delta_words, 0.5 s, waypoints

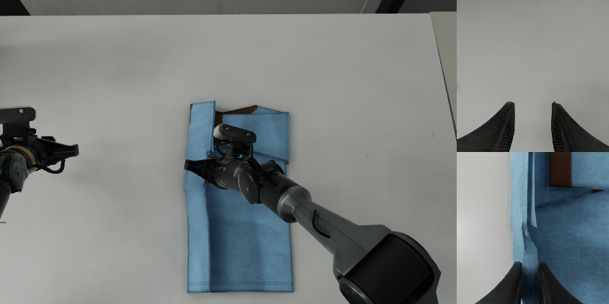R -38 822 250, -43 83 35, 88 48 -7, 12. L -374 756 281, -13 84 53, 99 8 11, 29. Camera 891, 0 94 33, 100 0 0

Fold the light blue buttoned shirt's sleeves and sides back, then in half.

R right 1 down 2 near 2 tipright 1 open 22 L right 77 away 48 tipnear 3 cw 4 tipright 4 open 1
